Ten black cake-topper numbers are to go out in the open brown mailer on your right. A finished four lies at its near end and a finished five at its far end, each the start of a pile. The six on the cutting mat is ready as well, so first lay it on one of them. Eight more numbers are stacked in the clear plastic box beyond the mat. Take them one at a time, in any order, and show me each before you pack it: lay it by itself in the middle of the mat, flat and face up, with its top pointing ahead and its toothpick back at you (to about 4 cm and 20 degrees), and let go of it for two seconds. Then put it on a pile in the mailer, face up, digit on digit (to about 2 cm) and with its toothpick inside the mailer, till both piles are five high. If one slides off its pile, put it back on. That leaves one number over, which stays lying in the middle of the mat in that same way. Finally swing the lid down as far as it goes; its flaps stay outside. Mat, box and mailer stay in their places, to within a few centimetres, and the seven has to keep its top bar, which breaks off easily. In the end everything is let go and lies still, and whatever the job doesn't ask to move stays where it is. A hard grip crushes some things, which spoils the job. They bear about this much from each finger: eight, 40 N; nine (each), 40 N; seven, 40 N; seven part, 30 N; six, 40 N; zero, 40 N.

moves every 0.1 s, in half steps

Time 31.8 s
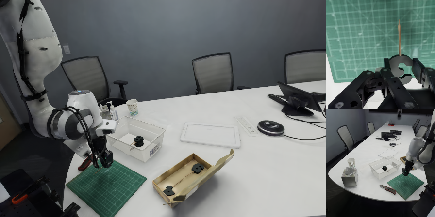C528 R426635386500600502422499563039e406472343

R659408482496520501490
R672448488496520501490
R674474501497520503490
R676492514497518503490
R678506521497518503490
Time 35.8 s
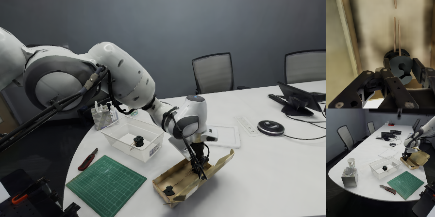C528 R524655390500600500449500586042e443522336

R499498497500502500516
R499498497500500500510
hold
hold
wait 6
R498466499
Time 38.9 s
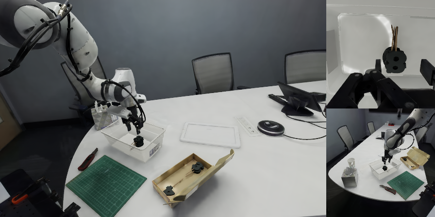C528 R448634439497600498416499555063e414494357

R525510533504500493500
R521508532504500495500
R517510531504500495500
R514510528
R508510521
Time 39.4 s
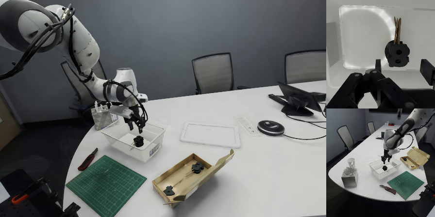C528 R450635442500600499416500555063e414496357

R504506514
R502502507
hold
R501496498
R499496497
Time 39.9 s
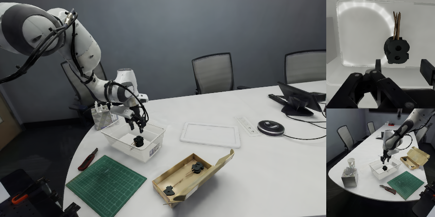C528 R451636444500600500416500555063e415498358

R497496495
R497496495
R497496495
R497496495
R497496495
R497496495
R494514494500504500500
R489532494500508500500
R485552493500512500500
R483566495500516500500
R488568498500512500500
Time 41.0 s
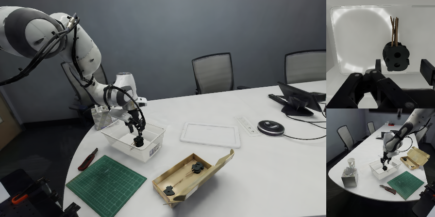C528 R448641443500600499420500560063e414500359

R494562500500506500500
R501546504
R506534508
R509522511
R506514513
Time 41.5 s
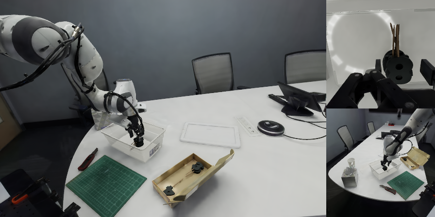C528 R447648441500600499421500561063e415504361

R506512513
R505510512
R505512510
R505512510
R504512508
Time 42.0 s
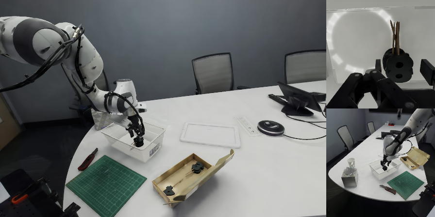C528 R448648442500600500421500561063e414505361

R502510507
R501506504
hold
hold
R499496497
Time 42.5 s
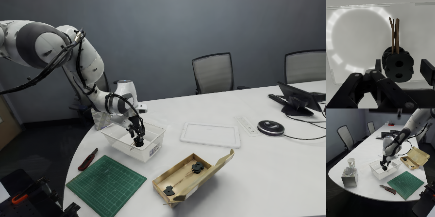C528 R448649443500600500421500561063e414507362

R499496497
R497496495
R499496496
R497496495
R497496495
R499496496
R497496495500500500460
R497496495500500500460
R499496496500500500460
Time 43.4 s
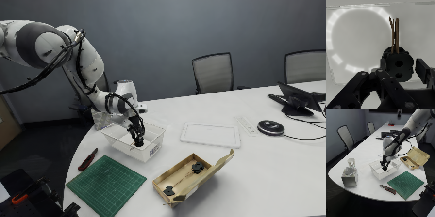C528 R448649443500600500421500562046e414507362

R497496495500500500460
R497496495500500500460
R497496495500500500460
R499498497500500500460
hold
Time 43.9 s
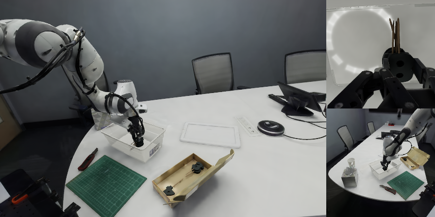C528 R448649443500600500421500562042e414506362

hold
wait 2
R499472502
R499442502
R499394497
R495356490
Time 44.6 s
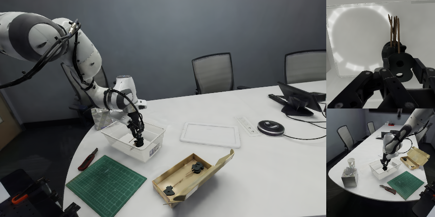C528 R449641444501600501421500562042e413500360

R473356447
R450370406497496503490
R427420361497496503490
R416462335497496503490
R411488325499496504490
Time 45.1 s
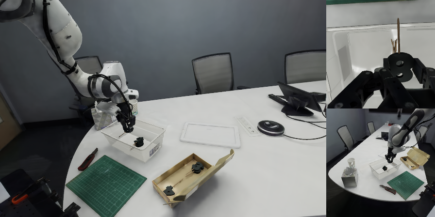C528 R441624427501600499421501561042e407479349

R414498323501494503490
R418500329504494501490
R421498334504494499490
R430524352503494497490
R437552369503492497490
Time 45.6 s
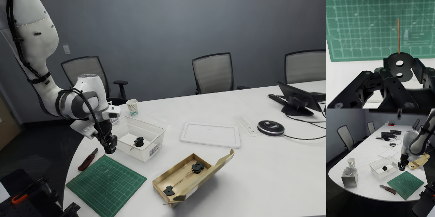C528 R426629394499600498420500560042e404469341

R452596407505494497490
R463630440
R478640478
R489642503
R498618520
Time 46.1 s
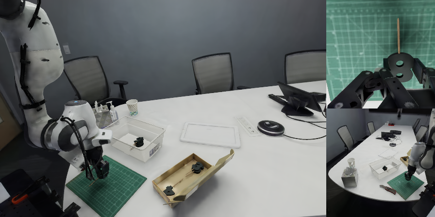C528 R419647379499600499419500559042e405479350

R506592533
R509566538
R507546538
R506532535
R502524532
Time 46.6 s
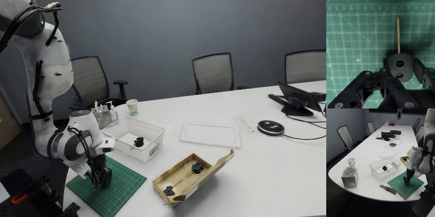C528 R419656379500600499419501558042e407488357

R501518530
R501518530
R499516529
R498516525
R496514518
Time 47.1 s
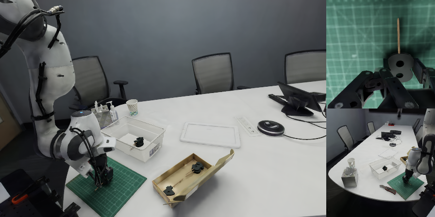C528 R420657382500600500419500558042e407489358

R497510510
R499504504
hold
R498496499
R498496499
R498496499
R499496497
R499496497
R499496497
R499496497
R501496498
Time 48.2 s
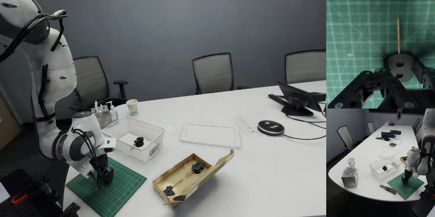C528 R420658383500600500419500558042e408491358

R501496498500500500540
R501496498498500499540
R499496497498500499540
R499496497498500499538
R499496497498500499529
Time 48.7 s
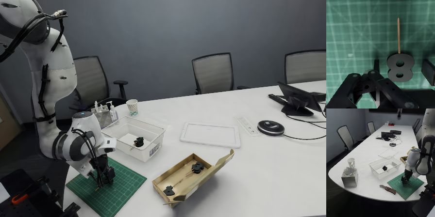C528 R420658383500600500419500558071e408491358

R499496497498500499520
R499496497498500499511
R499496497
R499498497
hold
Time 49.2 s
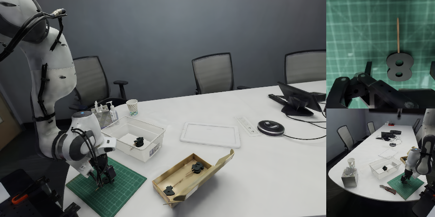C528 R419658383500600500419500558087e408490358

hold
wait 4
R503504499
R503506499
R502506501
R500506500
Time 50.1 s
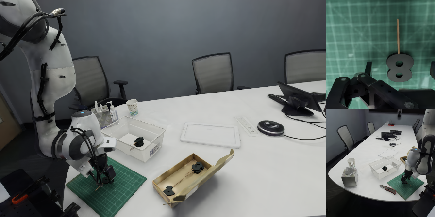C528 R419658383500600499419500558087e407490358

R500506500
R500506500
R500506500
R502506501
R500506500
R500506500
R500506500
R500506500
R502506501
R501504503
R503502505
R503502505
R503502505
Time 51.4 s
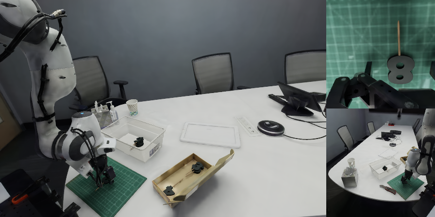C528 R419659383500600499419501558087e407491359

R503502505
hold
hold
hold
hold
hold
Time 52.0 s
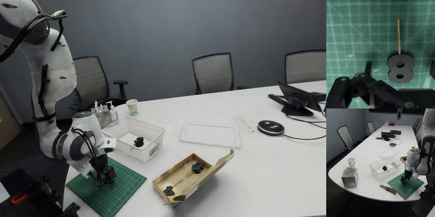C528 R420659383500600499419501558087e407491359

R500498500502500501460
R500498500502500501460
R499500497502500501460
R499500497500500500460
R499500496500500500460
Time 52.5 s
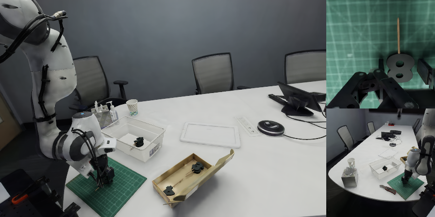C528 R420659383500600500419500558050e407491359

R499498497500500500460
R501498498500500500460
R497498497500500500460
R497498497500500500460
R496498499500500500460
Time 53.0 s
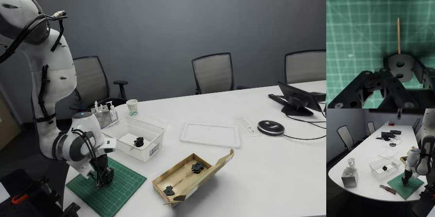C528 R420659383500600500419500558042e407490358

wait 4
R500468500
R500438500500502500490
R503386499500504500490
R505340497497506501490
R541324496497512501490
R578322493497516503490
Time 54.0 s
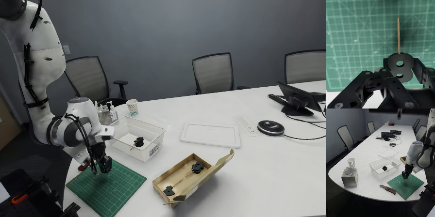C528 R422641386501600501421500561042e405477349

R625362490497520501490
R657404487497520501490
R674444493497520501490
R679470505497518503490
R682488516497518503490
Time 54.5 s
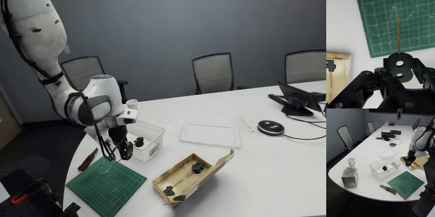C528 R452625384502600501430500572042e411467332

R684500523497518503490
R684516527497518503490
R686528528498518506490
R689540527498518506490
R692550523498518506490
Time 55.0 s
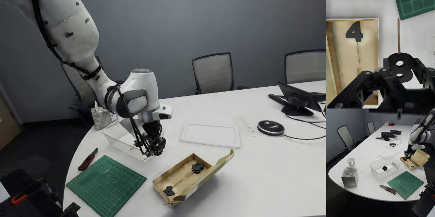C528 R484625386502600501440500580042e423477331

R694556522499518504490
R697562521499518504490
R687582520499516504490
R679600519497514503490
R634620513497510503490
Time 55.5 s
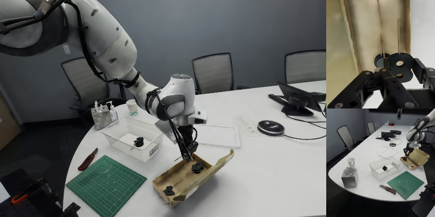C528 R515634389501600501449500586042e436497334

R596630510497506501490
R559612506
R537586501
R530554499
R526532498
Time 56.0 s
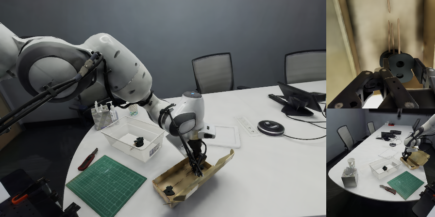C528 R522651391501600501450500587042e442517337

R521516494
R515510492
R512506489
R510506488
R508506488
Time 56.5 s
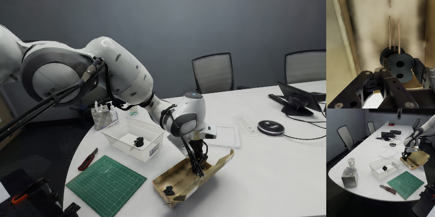C528 R523652391501600501450500587042e442519337

R510508488
R507506490
R506504494
R503502497
hold
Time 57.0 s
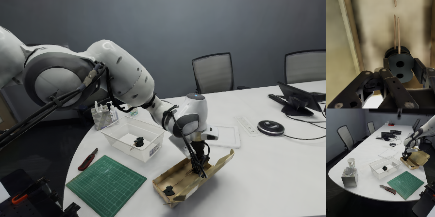C528 R525653390500600499450501587042e442521337

hold
hold
hold
hold
R497498501502500501516
R497498501502500501516
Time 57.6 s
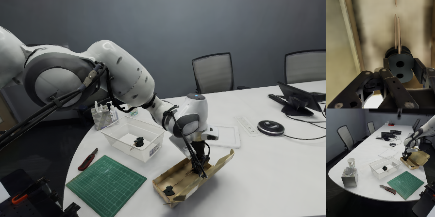C528 R525653390500600499450501587045e442521337

R497498501502500501516
R497498501502500501510
R496498501
R496498501
hold
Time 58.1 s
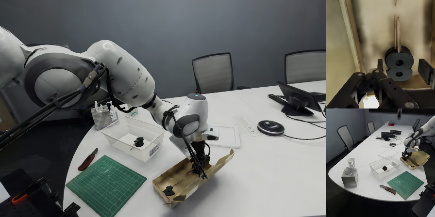C528 R525653390500600500450500587058e442521336

hold
hold
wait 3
R500466500
R500432500
R476390517500494500500
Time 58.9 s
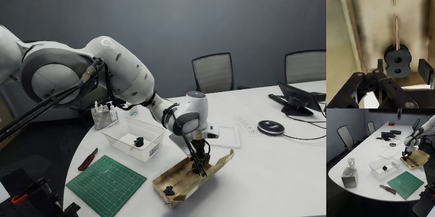C528 R525649391501600501450500587058e441517336

R448360532497490501500
R402370557497482503500
R366392573495474503500
R342420582493470502505
R335438582492468499505
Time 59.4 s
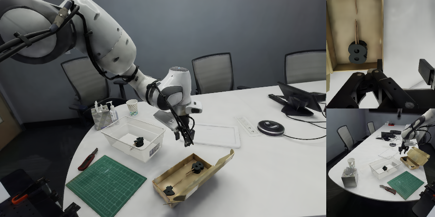C528 R507629406499600503439497579061e434498339

R342452582492468498500
R349462584495470496500
R357474587495472494500
R360484590495474494500
R365500595498476493500
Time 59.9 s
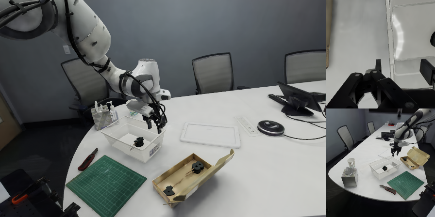C528 R475623425497600501423497564063e422489346

R366512598498476493500
R380544594498482493500
R394570588498488493500
R431584570500494494500
R463588557501498492500
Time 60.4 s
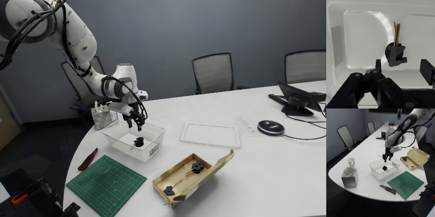C528 R448630439496600500416497554063e414491355

R500566540501502492500
R522542530501504492500
R532520525501504492500
R532510525499504491500
R528508524499504491500
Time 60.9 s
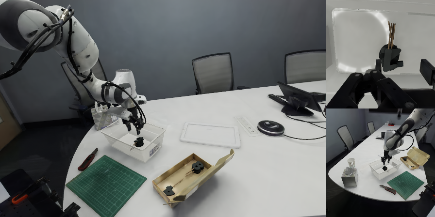C528 R447636442497600500416497554063e414496358

R525510521499504491500
R520510517498502493500
R513508512
R508502509
R505498504
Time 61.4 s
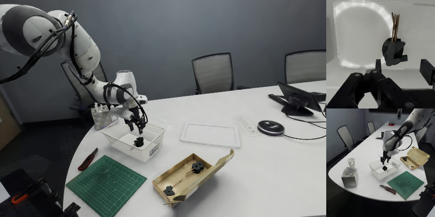C528 R450638444500600500416500554063e414499359

R503496499
R499496496
R497498495
R497498495
R497498497
R497498497
R497498497
R497498497
R497498497
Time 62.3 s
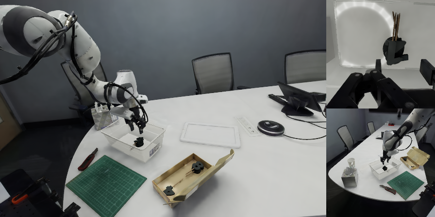C528 R450637444500600500416501554063e414499359

R498514493500504500489
R500530487500508500489
R503550484500512500477
R505564485502514501486
R504564493504510499488
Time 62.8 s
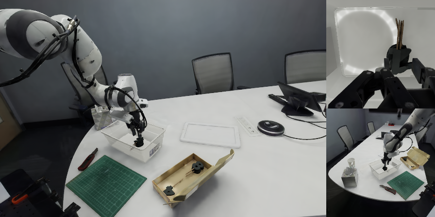C528 R450643441500600497419501558038e414501360

R503558503506506500500
R503542511506504500500
R505530516506502500500
R508518519507502498500
R508512519507502498500
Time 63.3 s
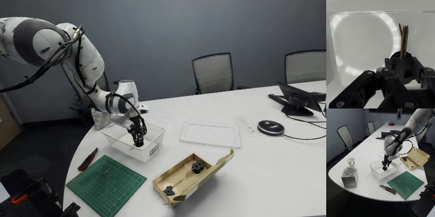C528 R450649439499600497420501559037e415505361

R507510517505502497500
R507510517
R505510516
R504510514
R503508509
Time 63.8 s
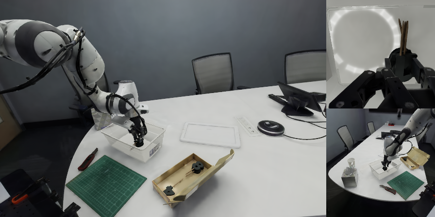C528 R450650441501600499420501560037e415506362

R503504505
hold
hold
hold
hold
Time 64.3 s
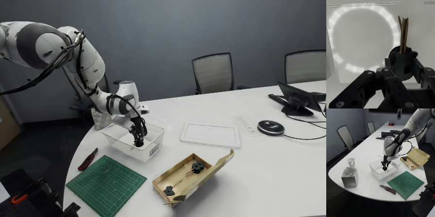C528 R451650442501600500420501560037e415507362

R497498497
R499498497
R499498497
R499498497
R499498497
R499498497
R499498497499500502463
R499498497499500502463
R499498496499498502466
R499498496500498500476
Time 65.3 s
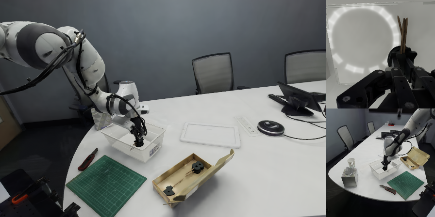C528 R451650442500600500420500560014e415507362

R499498496500500500486
R499498496500500500487
R499498496500500500487
R499498496500500500487
R499498497
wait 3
R499468497
R501440498
R499390497
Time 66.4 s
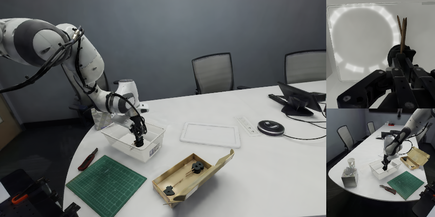C528 R451647442501600500420500560013e414503361

R496350492
R473348452
R448360412497498503490
R423412366496494505490
R409454339496494505490
